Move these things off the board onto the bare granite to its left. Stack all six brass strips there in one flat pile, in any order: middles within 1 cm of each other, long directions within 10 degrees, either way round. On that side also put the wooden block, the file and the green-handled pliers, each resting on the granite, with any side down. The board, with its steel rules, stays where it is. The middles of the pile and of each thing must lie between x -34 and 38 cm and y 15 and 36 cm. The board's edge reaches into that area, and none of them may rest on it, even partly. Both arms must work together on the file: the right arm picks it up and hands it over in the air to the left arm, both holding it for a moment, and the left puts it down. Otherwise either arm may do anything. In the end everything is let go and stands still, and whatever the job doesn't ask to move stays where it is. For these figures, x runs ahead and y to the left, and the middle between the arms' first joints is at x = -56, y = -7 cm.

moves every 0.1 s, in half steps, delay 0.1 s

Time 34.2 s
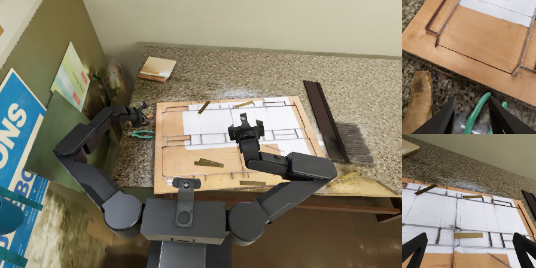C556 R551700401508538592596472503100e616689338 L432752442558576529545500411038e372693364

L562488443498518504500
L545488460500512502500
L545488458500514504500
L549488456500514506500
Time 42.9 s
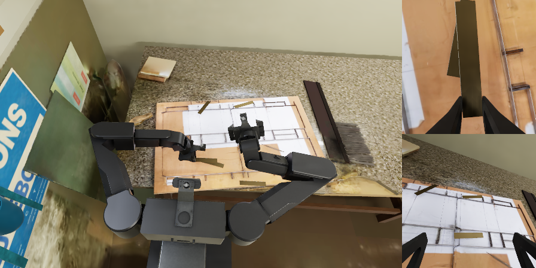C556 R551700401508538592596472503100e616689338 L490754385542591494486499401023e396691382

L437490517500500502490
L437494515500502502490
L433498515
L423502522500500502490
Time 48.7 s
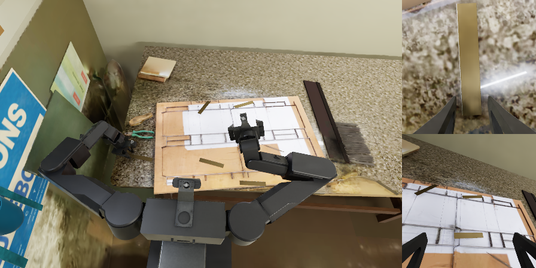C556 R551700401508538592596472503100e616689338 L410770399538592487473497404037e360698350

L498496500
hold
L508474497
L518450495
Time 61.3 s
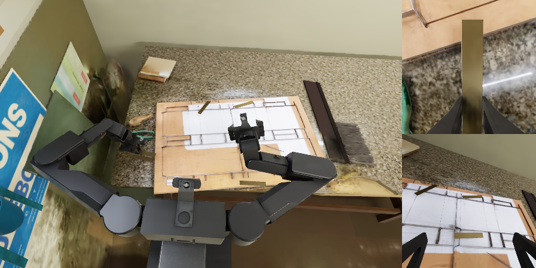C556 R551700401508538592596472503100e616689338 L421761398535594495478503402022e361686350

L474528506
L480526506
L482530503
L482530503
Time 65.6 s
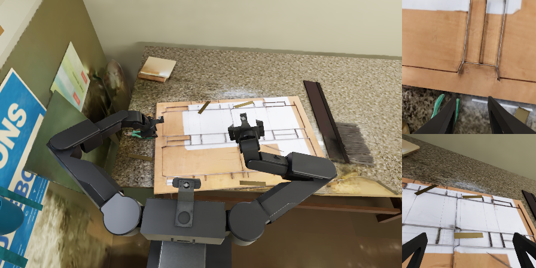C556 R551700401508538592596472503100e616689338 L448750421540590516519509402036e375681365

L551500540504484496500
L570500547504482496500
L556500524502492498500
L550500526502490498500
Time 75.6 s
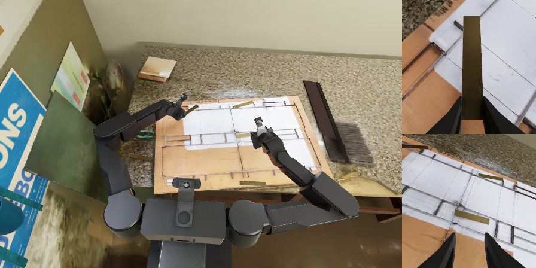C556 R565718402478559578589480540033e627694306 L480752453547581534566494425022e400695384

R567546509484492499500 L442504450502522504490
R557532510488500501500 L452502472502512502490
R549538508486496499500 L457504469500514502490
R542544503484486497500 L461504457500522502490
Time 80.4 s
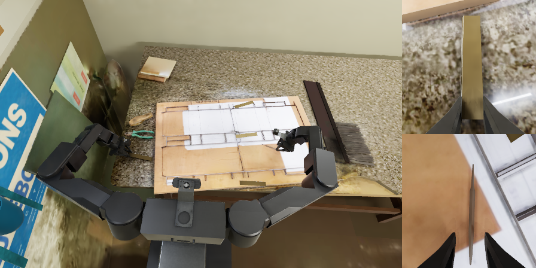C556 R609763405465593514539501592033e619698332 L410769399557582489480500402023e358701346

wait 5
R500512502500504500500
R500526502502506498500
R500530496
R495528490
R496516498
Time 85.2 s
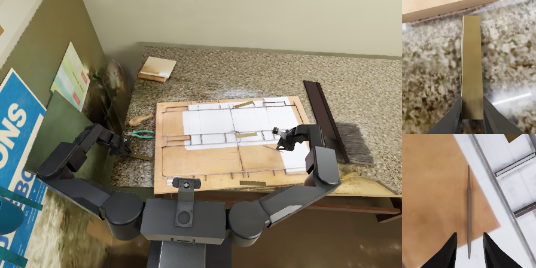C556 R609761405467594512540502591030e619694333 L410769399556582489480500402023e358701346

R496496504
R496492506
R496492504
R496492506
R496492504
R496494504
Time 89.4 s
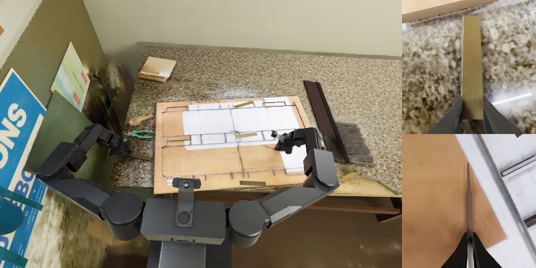C556 R608767404465593513539502592006e619696333 L410769399557582489480500402023e358701346

R504430504e500452494
R505412510506502502500e499442492
R510438505
R508470501
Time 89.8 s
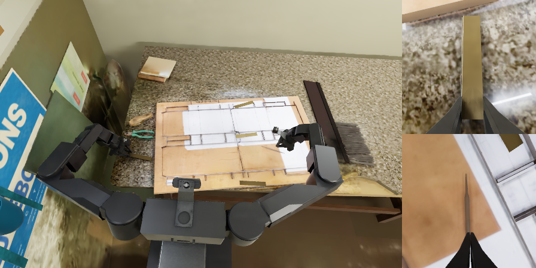C556 R607756405465593513539502592001e618690333 L410769399557582489480500402023e358701346

R500500500500500500500
R500500500
hold
R502492502
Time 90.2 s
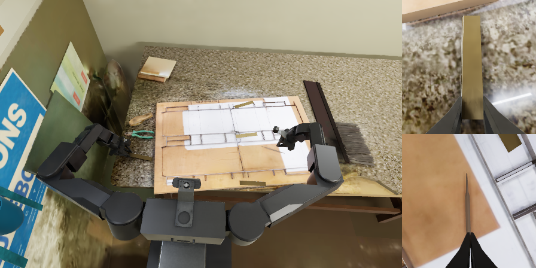C556 R607758404465593512539503592001e618689333 L410769399557582489480500402023e358701346

R500488504
R500488504
R512494499506498506509
R520500496509496511509
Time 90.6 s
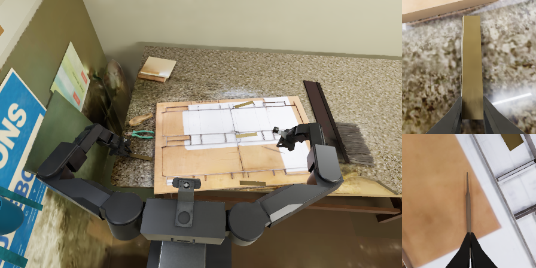C556 R608758404464593512536502593004e619691333 L410769399557582489480500402023e358701346

R528508494509502517513
R530508494509504515509
R524502496509504511506
R518498499507502511500e504504494
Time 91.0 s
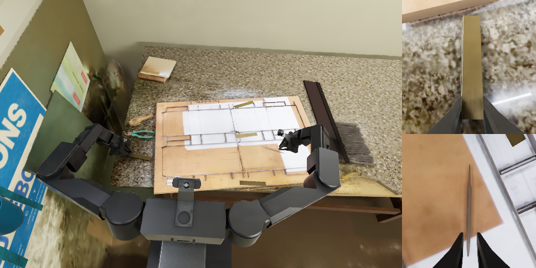C556 R612760403455588517535500594016e620696331 L410769399557582489480500402023e358701346

R514498499505502508500e500490500
R514496497502502504506
R512492499504500506506
R514496499506500506500
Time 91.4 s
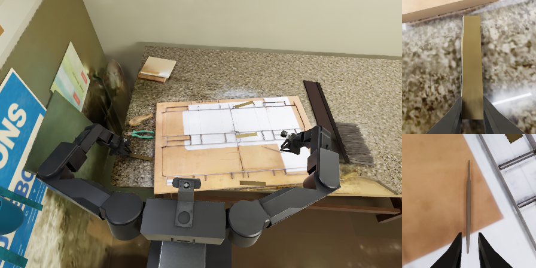C556 R614761402452586517535500594021e620696331 L410769399557582489480500402023e358701346

R508500499505500508500
R504502496e498484502
Re498482502
R506496498
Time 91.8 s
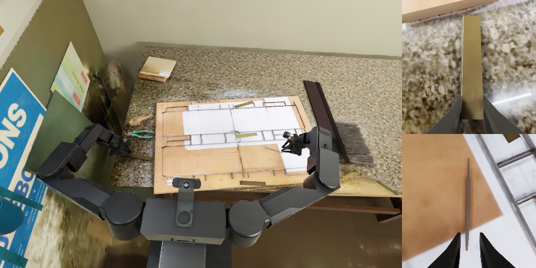C556 R615762401449584518534501594022e620696331 L410769399557582489480500402023e358701346

R504492502
R502492502
R502492502
R502494502
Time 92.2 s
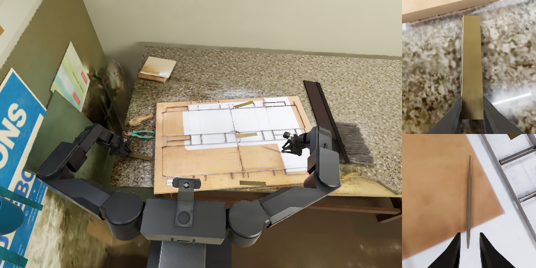C556 R615762401450585518534501594022e620695331 L410769399557582489480500402023e358701346

R502496500
R504500498
hold
hold
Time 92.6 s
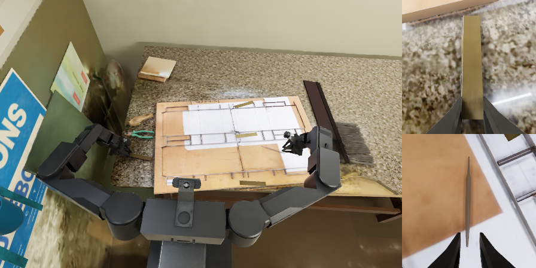C556 R615761401449584519535500594022e620695331 L410769399557582489480500402023e358701346

hold
hold
R498512496500500498500
R497522492498502498500
R497520488
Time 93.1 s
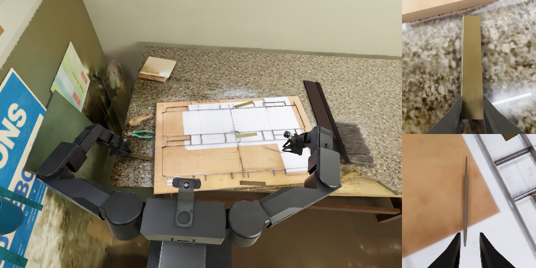C556 R615761402451585520536499593022e620695331 L410769399557582489480500402023e358701346

R499526490
R498522496e495490508
R498522494e495486510
R497520490494498496500
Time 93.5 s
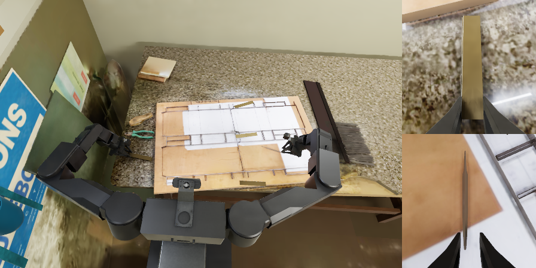C556 R616766400451585519537501593022e620695331 L410769399557582489480500402023e358701346

R492510501
R494514500
R494518498
R494516496e495492512
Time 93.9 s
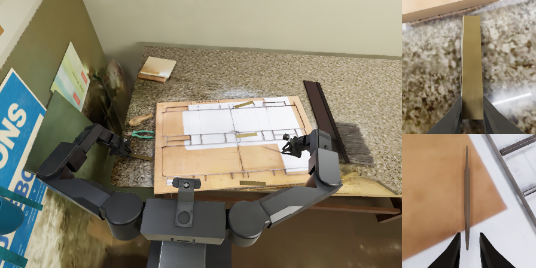C556 R616766401450584521537499593022e619694332 L410769399557582489480500402023e358701346

R496518494e493490513
R495514492496496498500
R492510497
R492510497
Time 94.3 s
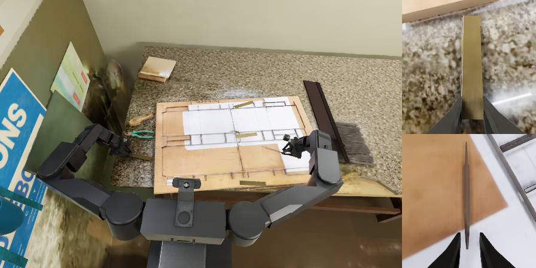C556 R616767401450584521537499593022e619693332 L410769399557582489480500402023e358701346

R490510497
R492510497
R490508497
R492510497
R492508497
R492510497
R492510497
R492510497
R492510497
R492510497
R492510497
R492510497
R492510497
R492512497494498500500
R492512497494498500495
R494512500496498500495
R494512500496498500492
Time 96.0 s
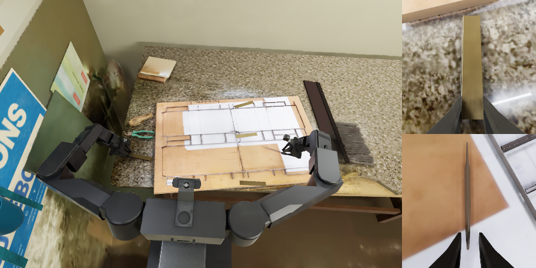C556 R616767401450584520537500593017e619693333 L410769399557582489480500402023e358701346

R494510500496498500493
R494510498496498498494
R494512496496498498495
R496512494496498500495
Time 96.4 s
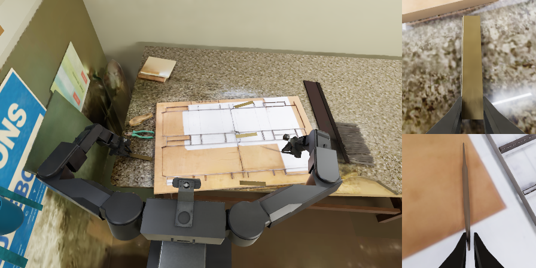C556 R616767402451585520537499593005e619693333 L410769399557582489480500402023e358701346

R493512492
R495512492
R496510494
R496510494
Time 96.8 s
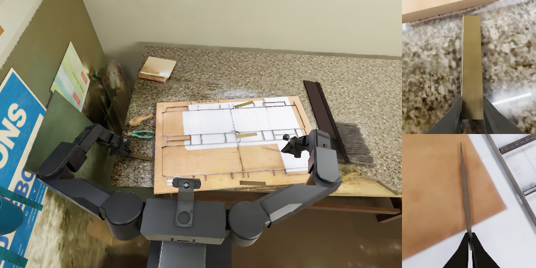C556 R616767401450584520537500593004e618693334 L410769399557582489480500402023e358701346

R496510494496500500506
R494510494
R498512494
R498512494
R496510494
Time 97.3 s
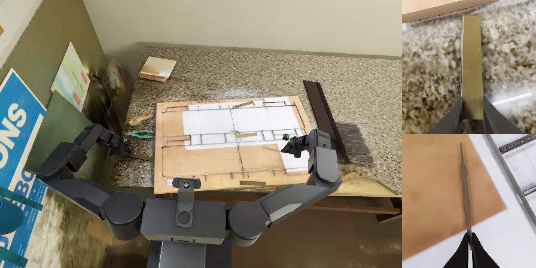C556 R616767401451585520537500593004e618692334 L410769399557582489480500402023e358701346

R496510494
R496510494
R496510494
R496510494
R498512494
R498512494
R496510494
R496510494
R496510494
R498512494
R498508494
R496506494
R496504494
R498502494
R498498494
R498496496e494482506
R498494498e494480506
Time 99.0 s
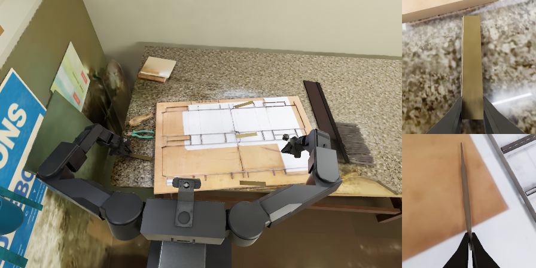C556 R616767401450585519537501593004e618692334 L410769399557582489480500402023e358701346

R500492496
R500490500
R500486502
R502484502
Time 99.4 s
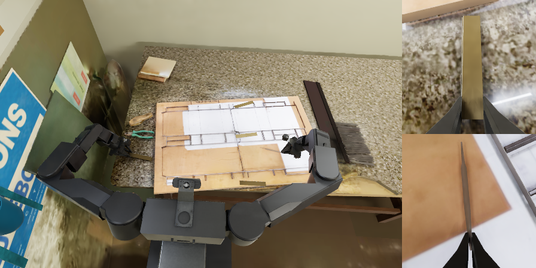C556 R615767400451585517536503593004e618690335 L410769399557582489480500402023e358701346

R502482504
R502484506e496480502
R502484506e496482502
R504486506
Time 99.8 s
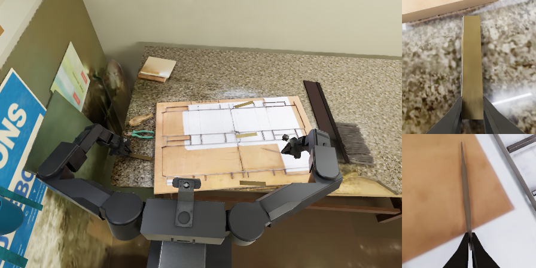C556 R615767399451586516536503593004e617689335 L410769399557582489480500402023e358701346

R501482510506500502500
R503484510506500502500
R503486508
R505488508
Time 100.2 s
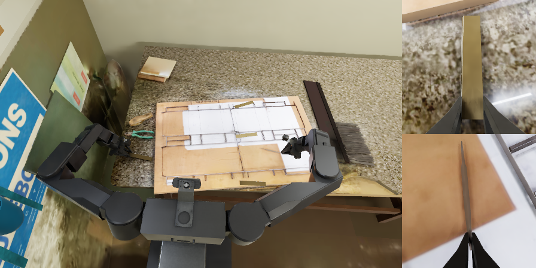C556 R615767399450585516536503593004e617688335 L410769399557582489480500402023e358701346

R503488508
R502494504
R502496502
hold
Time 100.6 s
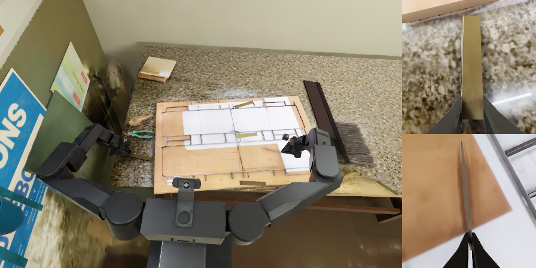C556 R615765400450585517536502593004e617688335 L410769399557582489480500402023e358701346

hold
hold
R496474500 L500504500500500500516
R492448501502500500500 L502506502500500500516
R468432504512500499500 L510480499500500502513
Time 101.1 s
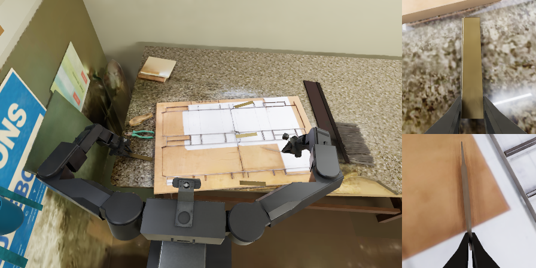C556 R614761401451585517535502593004e618686333 L410769399557582488480500402035e358700346

R452438500516498497500 L520454498
R437464487516494497500e519478440 L524442500e502448504
R423480490516494499500 L528438500e504442504
R420498480512490497500 L526444494500500502500
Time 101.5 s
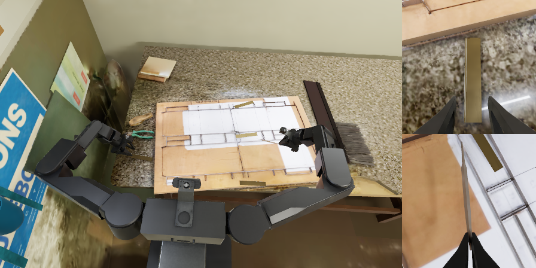C556 R604750404454583530536487592004e621682324 L416759399557581488480500402037e359695347

R418502480512492499500 L534452497
R417500484514494499500 L542458501500498500500
R413500485516492497500 L550456502502500498500
R434502483510492499500 L540472499
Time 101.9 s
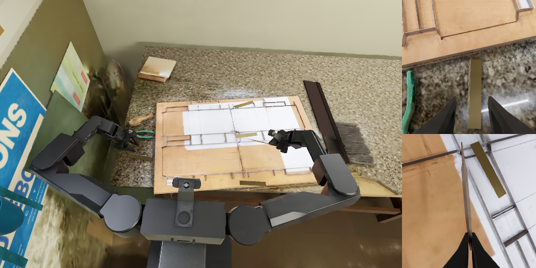C556 R590749404456581539534474591004e623682318 L423750400559580490483500401037e360688348

R435500485510492501500 L546480500500504498500
R433500493516496499500 L556484504498498496500
R419502486516492499500 L571482505
R436510481508492497500 L552486498
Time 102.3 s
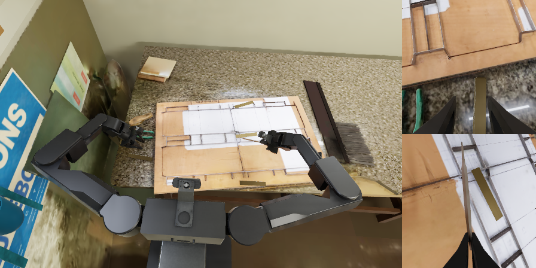C556 R576747404455575548531463587004e624682316 L435746401561579490484500401037e363685352

R440514483508494497500 L552492498500502498500
R435508491514496497500 L559494505500498496500
R414510483514490497500 L572496502500502496500
R432512481506490498500 L556496498
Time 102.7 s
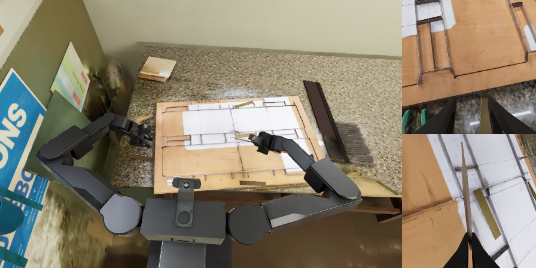C556 R565746404457571556529452583004e624684317 L446745402563577491486500401037e367683357

R431510485506490498500 L552496496498502498500
R425502494514494497500e494516527 L558492501498498496500
R409504487516490497500e493518535 L574490502500500496500
R426508482508490499500 L556492496
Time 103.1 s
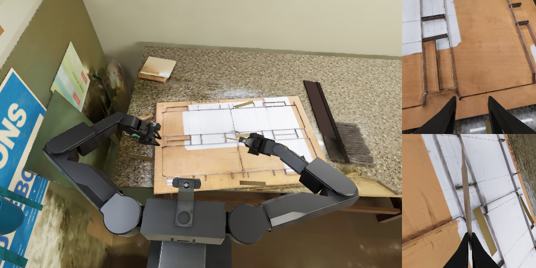C556 R553745404457565562526443578004e623685321 L457744404565575492488500401037e372683362

R431506485508490497500 L550490496500502498500
R429502495514494497500 L556482504500498496500
R409504489514490497500 L573478504
R426510482508488499500 L556482498500504498500
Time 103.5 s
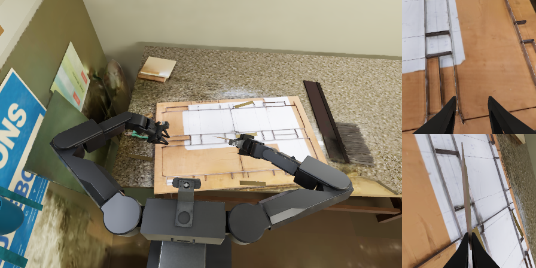C556 R541743405457559568523434571004e620687328 L468742404567574492489499401037e377682367

R430506483508490499500 L550482502502500496500
R433502493514494497500 L557480506
R407502489514488497500 L570474503500500496500
R428508484506490500500 L558478497
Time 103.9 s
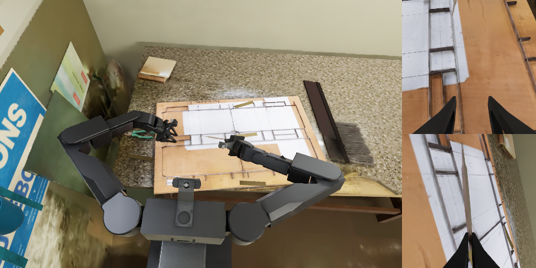C556 R529742405456552573520426564004e616689337 L479739405568573493491499400037e383681372

R435508487508492499500 L544480501502502496500
R435502495514494497500 L543482507502498496500
R421506488510490497500 L548480504
R431506485508490497500 L544482501502500498500
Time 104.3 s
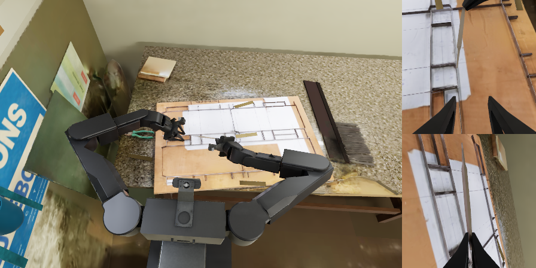C556 R518740405455545577516419557003e610691347 L487737406570571494492499400037e388680375

R449506490508494499500 L523486506
R459508493506496500500 L506490504
R463510489502494498500 L502492502
R469508490502496498500 L502492502
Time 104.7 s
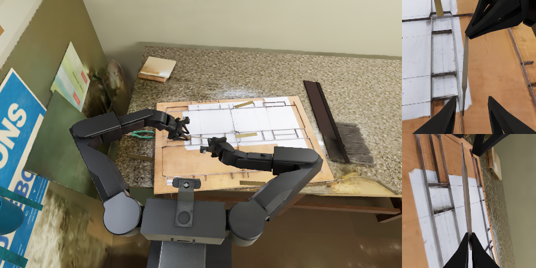C556 R512740405454542578514416553003e606693353 L488736406570571494493499400037e390680376

R473506492502496500500 L502492502
R473510490500496500500 L504492502
R477510494502498500500 L502492502
R477508492 L502494500
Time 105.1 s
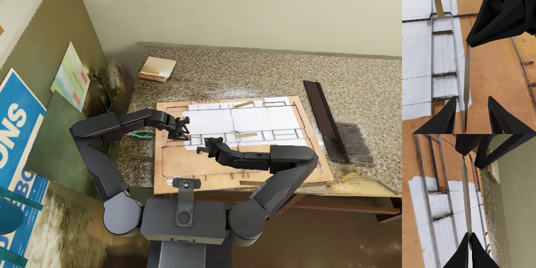C556 R508739406454539580514414550003e603694356 L488735407570571495493500400037e390679376

R477510492500496500500
R483508493
R492512495
R496512494
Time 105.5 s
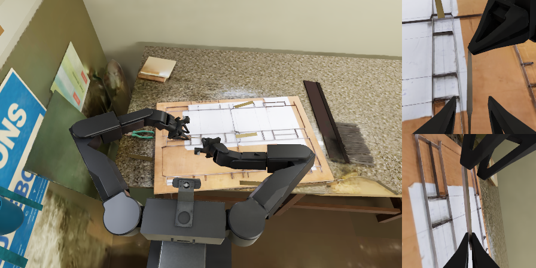C556 R506739405453538580513414549003e601695358 L488735407570571495493500400037e390679376

R496512496
R496510496
R496510496
R496508496
R498504496
